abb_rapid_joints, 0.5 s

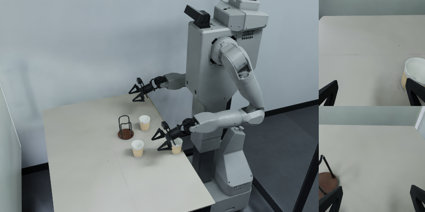R joints 30 -4 -2 127 -3 -26 -1, 451 -244 171, 94 -1 -34, 0 -100 3, 89. L joints -30 3 3 -125 3 26 0, 452 251 157, 93 2 -36, 2 -100 -2, 89. Camera 882 1502 1317, -28 -78 -56, -94 34 0
T_ROB_R: MoveAbsJ [30.4,-4.4,-2.4,126.8,-3.4,-26.2,-0.8], vmax, fine, tool0;
T_ROB_R: g_MoveTo 89.2;
T_ROB_L: MoveAbsJ [-29.9,3.3,2.8,-125.1,3.4,26.2,-0.3], vmax, fine, tool0;
T_ROB_L: g_MoveTo 88.9;

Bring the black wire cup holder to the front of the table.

T_ROB_R: MoveAbsJ [27.8,-12.2,-1.8,125.9,-3.7,-31.3,7.6], vmax, fine, tool0;
T_ROB_L: MoveAbsJ [-30.1,3.1,2.4,-125.1,3.1,26.0,-0.5], vmax, fine, tool0;
